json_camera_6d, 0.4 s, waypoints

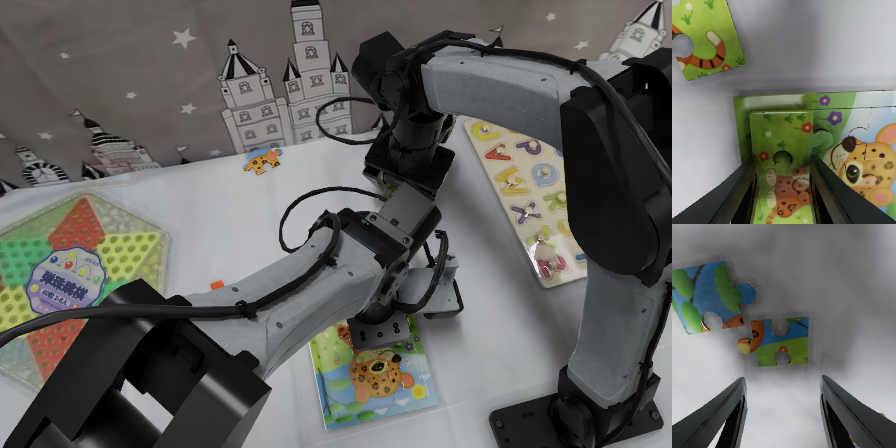R 95 -47 748, 0 45 89, 89 40 -20, 54. L 57 124 675, 18 42 89, 19 87 -45, 38. Camera 684, 0 -44 -90
{"right": {"position": [0.095, -0.047, 0.748], "rotation": [0.448, -0.798, 0.404, 0.894, 0.399, -0.203], "gripper": 0.054}, "left": {"position": [0.057, 0.124, 0.675], "rotation": [0.966, -0.246, -0.075, 0.187, 0.873, -0.450], "gripper": 0.038}}

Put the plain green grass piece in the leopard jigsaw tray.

{"right": {"position": [0.095, -0.047, 0.748], "rotation": [0.447, -0.797, 0.405, 0.894, 0.398, -0.204], "gripper": 0.055}, "left": {"position": [0.055, 0.125, 0.676], "rotation": [0.962, -0.262, -0.076, 0.202, 0.871, -0.447], "gripper": 0.025}}
